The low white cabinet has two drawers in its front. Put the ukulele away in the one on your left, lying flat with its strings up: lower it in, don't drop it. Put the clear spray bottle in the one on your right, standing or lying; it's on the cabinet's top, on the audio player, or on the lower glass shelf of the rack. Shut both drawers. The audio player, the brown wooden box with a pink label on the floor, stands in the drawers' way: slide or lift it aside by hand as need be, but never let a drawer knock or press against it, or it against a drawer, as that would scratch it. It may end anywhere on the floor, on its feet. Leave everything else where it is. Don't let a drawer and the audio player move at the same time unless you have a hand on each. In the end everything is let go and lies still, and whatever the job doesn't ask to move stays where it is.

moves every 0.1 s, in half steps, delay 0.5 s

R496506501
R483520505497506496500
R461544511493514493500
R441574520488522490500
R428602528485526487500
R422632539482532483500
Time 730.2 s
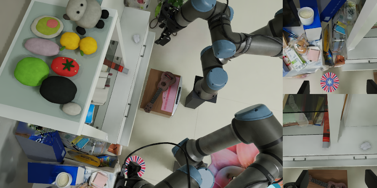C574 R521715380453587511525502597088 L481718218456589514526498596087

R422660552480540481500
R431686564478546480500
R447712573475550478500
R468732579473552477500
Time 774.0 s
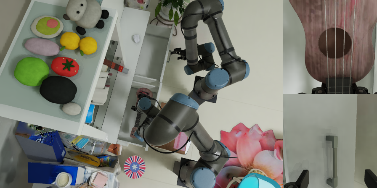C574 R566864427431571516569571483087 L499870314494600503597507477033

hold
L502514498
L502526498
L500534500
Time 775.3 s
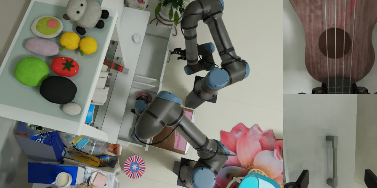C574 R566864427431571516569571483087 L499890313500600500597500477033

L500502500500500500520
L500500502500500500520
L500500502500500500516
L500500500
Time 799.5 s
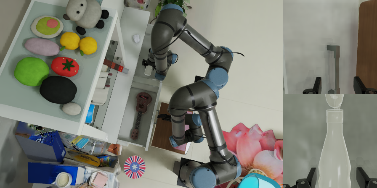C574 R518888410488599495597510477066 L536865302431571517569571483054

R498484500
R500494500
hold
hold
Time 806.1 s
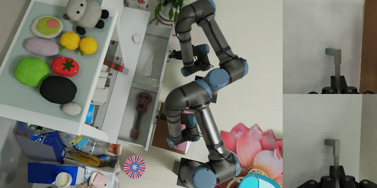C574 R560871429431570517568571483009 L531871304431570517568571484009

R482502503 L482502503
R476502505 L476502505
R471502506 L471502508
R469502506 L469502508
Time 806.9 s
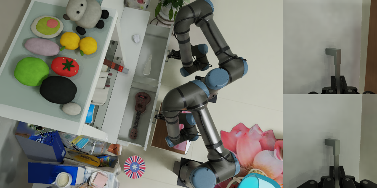C574 R556871430431570517568571484009 L528871305431571517569571484009

R467502506 L467502508
R469502506 L471502506
R471502506 L471502506
R471502506 L471502506
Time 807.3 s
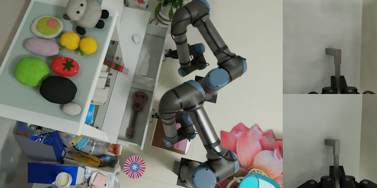C574 R551871431431570517568571484009 L522871306431571517569571484009

R469502506 L467502508
R467502506 L467502508
R467502506 L467502508
R469502508 L469502506
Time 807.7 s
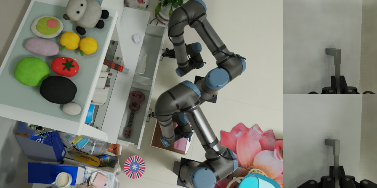C574 R545871433431570517568571484009 L516871307431571517569571484009

R469502508 L469502506
R471502506 L471504506
R469502506 L469504506
R471502506 L469504506
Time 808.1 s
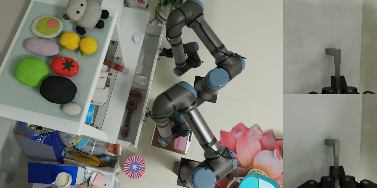C574 R540871434431570517568571484009 L510871309431571517569571484009

R469502508 L469504506
R469502508 L469504506
R467502508 L469504506
R469502508 L469504506
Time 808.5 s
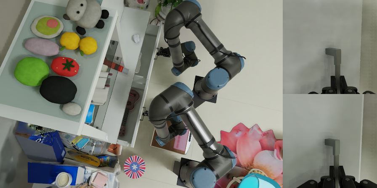C574 R534871435431570517568571484009 L505871310431571517569571484009

R469502508 L469504506
R471502508 L471504506
R469502508 L471504506
R471502508 L471504506
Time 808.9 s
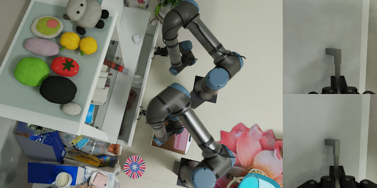C574 R529871436431570517568571484009 L499871312431570517569571484009

R469502508 L469504506
R469502508 L469504506
R469502508 L469504506
R469502508 L469504506
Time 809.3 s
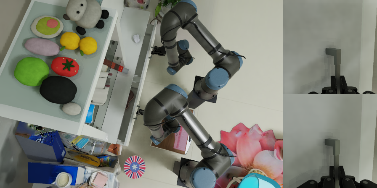C574 R523871438431570517568571484009 L493871313431570517569571484009

R469502508 L469504506
R471502508 L473504505
R473502507 L474504505
R476502505 L476504505
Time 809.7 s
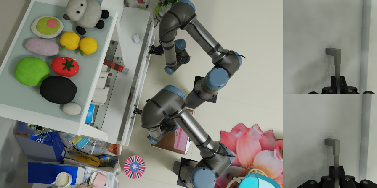C574 R517871439431570517568571484009 L488871314431570517569571484009

R480502504 L480504504
R486502503 L486504503
R490502502 L494504501
R492502502 L494504501
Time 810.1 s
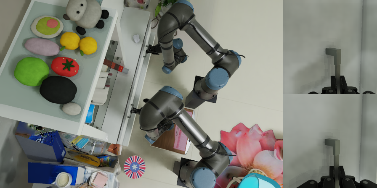C574 R512871440431570517568571484009 L482871316431570517569571484009

R496502501 L498504500
R496502501 L498504498
R498502500498500498514 L500504498500500498514
R498502500498500498513 L500504498500500498513
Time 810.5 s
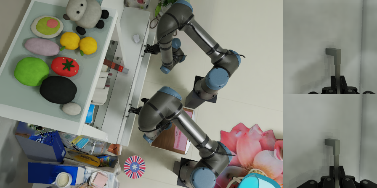C574 R509871441431570517568571484009 L479871316431570517569571484009

R500502500500500498513 L502504498500500500513
L502500500500500500505
R508490498 L510492498
R515482495 L518482497
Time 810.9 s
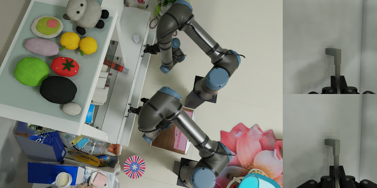C574 R508871441431570517568571484009 L478871317431571517569571484009

R517480495 L516480499
R516480497500500502528 L514478499500500502528
R518480497500500502528 L516476499500500502528
R522476496500500500527 L522470496500500502528
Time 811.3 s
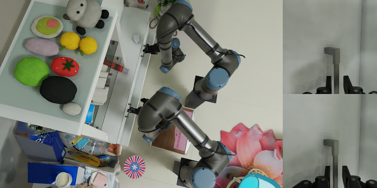C574 R508872442431571517569571483022 L478872316432571517569571484022

R524474495500500500513 L522472498502500500516
R524474495 L522472498
R524476495 L522472498
R520476496 L522474496
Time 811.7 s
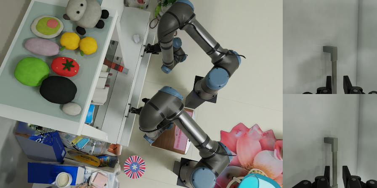C574 R511869440431571516569571483030 L481869315432571516569570483027

R512484498 L512484498
R504492499 L502490502
L499496504
L498496502
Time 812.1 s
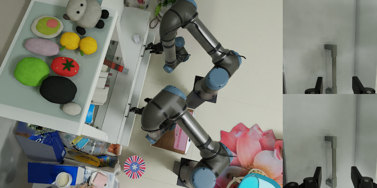C574 R515864440431570516568571483050 L485865314432571517569570484049

L498496502
L498496502
L498496502
hold
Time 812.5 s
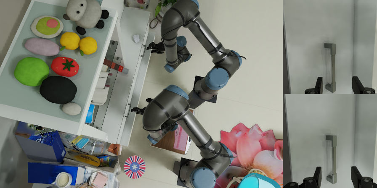C574 R517862439431570516568571483050 L488863314432571517570570484049

hold
hold
hold
hold
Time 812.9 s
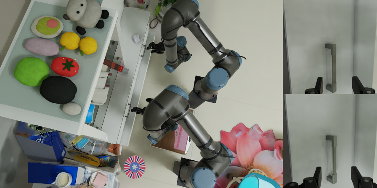C574 R517862439431570517568571483050 L488862314432571517569570484049

hold
hold
hold
hold
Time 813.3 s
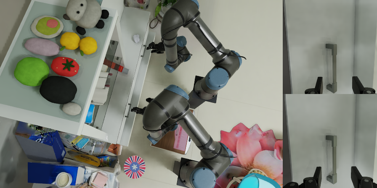C574 R517862439431570517568571483050 L487862314432571517569570484049

hold
hold
hold
hold
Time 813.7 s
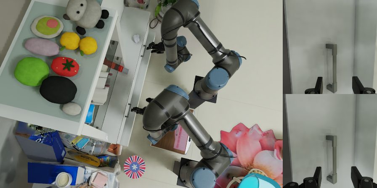C574 R517862439431570517568571483050 L487862314432571517569570484049

done
